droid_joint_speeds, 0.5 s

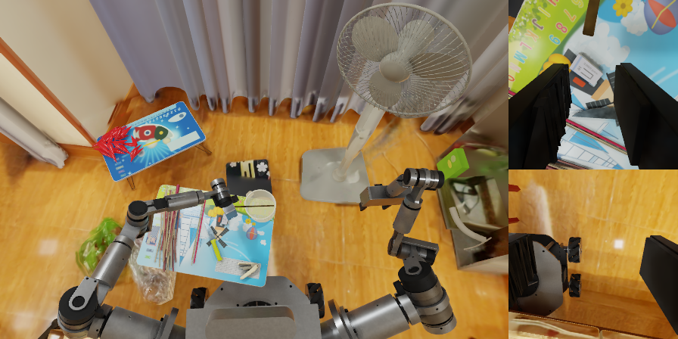R joints 126 -76 -53 -107 12 147 -9, 348 -441 365, 4 3 -100, 2 -100 -2, 72. L joints 18 89 -3 -52 -81 64 -4, 426 104 151, -1 -3 -100, -91 -42 2, 29. Camera 4 -15 1507, 41 0 -91, -4 -100 -2

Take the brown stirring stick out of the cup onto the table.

[0.00, 0.00, 0.00, 0.00, 0.00, 0.00, 0.00, 0.00, -0.16, 0.10, 0.14, 0.17, -0.22, -0.06, 0.47, 0.61]
